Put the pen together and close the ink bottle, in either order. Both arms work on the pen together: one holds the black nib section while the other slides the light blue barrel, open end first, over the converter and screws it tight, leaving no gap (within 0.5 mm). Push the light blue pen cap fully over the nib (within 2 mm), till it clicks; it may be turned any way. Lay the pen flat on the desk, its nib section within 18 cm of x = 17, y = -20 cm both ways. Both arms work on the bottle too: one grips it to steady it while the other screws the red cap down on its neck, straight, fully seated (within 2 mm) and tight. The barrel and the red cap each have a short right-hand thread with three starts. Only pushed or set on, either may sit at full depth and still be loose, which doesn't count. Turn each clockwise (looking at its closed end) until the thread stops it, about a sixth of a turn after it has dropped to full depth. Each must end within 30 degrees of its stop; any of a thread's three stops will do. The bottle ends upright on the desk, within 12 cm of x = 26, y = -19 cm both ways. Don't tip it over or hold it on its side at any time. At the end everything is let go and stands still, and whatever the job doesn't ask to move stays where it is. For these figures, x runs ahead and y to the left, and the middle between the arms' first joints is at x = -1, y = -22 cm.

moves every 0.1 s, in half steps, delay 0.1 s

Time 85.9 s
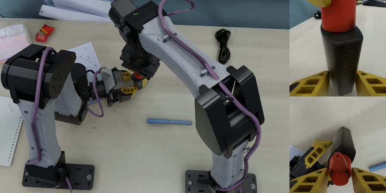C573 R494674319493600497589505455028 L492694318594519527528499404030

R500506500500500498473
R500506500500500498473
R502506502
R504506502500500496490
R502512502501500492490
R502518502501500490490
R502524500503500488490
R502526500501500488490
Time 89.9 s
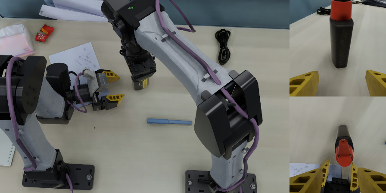C573 R494666320498600502543503410042 L481691314594521527529494405057

R523462492 L500482504510504497500
R519468492 L500490504506502499500
R519468492
R518466494
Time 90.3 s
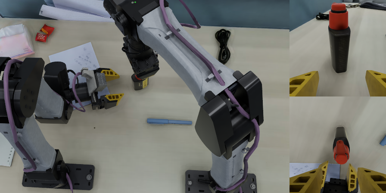C573 R496664319499600501543501410042 L481688314595519526527497404057

R520462494 L498500504
R518462496
R516466494
R512470495
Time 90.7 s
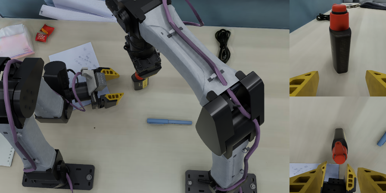C573 R497662319500600500543500410042 L481688314595519526527499404057

R510472495
R510472495
R510474495
R508476495
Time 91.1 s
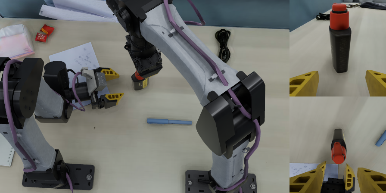C573 R498661319500600500543500410042 L481688314595519526527498404057

R504482496
R500492498
hold
R500506500
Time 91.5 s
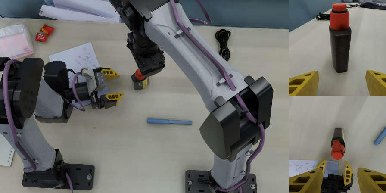C573 R499658319498600502544502410042 L481688314595519526527498404057

R500506500
R500506502
R500506502
R500506500
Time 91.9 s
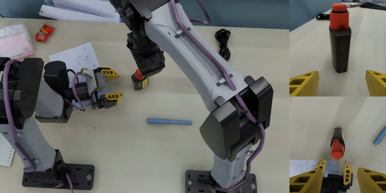C573 R499658319498600501544502410042 L481688314595519526527498404057

R500504500
R500504500
R500504500
R498504500
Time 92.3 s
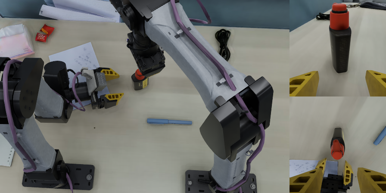C573 R499658319498600501544502410042 L481688314595519526527498404057

R500504500
R500504500
R500504500
R500504500
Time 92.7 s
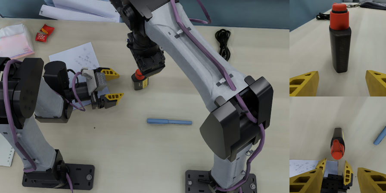C573 R499658319498600501544502410042 L481688314595519526527498404057

R500504500
R500504500
hold
hold
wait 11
done
